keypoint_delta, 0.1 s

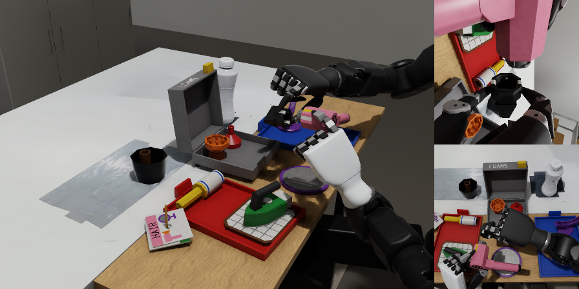R 134 408 875, -68 50 -53, -36 -86 -35, 35, tips 21 65 204, 17 121 203, 3 68 134, -20 76 137, -43 84 138. L 197 391 822, -25 -34 91, -39 -82 -42, 41, tips 5 81 186, 9 144 182, 20 97 133, 42 104 129, 65 111 125. Camera 578, 0 48 88, 100 -1 0

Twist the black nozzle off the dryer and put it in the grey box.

R490497509508517524508543523t500500500i500500500m500500500 L500500500504508504496492496t500499500i500501500
